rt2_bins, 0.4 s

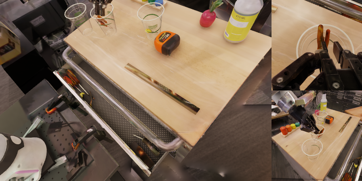R 547 173 102, -60 -30 -74, -45 89 0, 18. Camera 320 -372 451, 20 46 -86, 71 -68 -20

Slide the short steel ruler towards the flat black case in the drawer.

0 119 120 167 134 115 127 195
